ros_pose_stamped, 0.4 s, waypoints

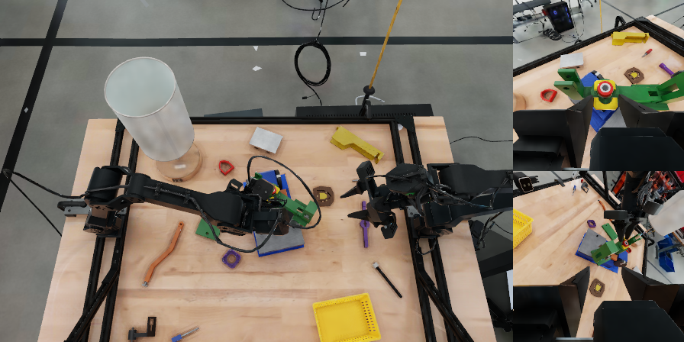R 4 -199 213, 1 75 -66, 77 41 49, 45. L 52 -1 145, 61 -36 -71, -53 -85 -2, 35. Camera -271 15 1049, 40 1 -92, 1 -100 -1
right_pose: {position: {x: 0.0038, y: -0.1985, z: 0.2129}, orientation: {x: -0.388, y: -0.823, z: -0.378, w: 0.169}}
right_gripper: {position: 0.0452}
left_pose: {position: {x: 0.0515, y: -0.0011, z: 0.1452}, orientation: {x: 0.887, y: -0.257, z: 0.371, w: 0.095}}
left_gripper: {position: 0.0346}

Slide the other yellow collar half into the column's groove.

right_pose: {position: {x: 0.0036, y: -0.1988, z: 0.2127}, orientation: {x: -0.388, y: -0.824, z: -0.377, w: 0.170}}
right_gripper: {position: 0.0449}
left_pose: {position: {x: 0.0538, y: -0.0026, z: 0.1418}, orientation: {x: 0.888, y: -0.255, z: 0.371, w: 0.093}}
left_gripper: {position: 0.0000}
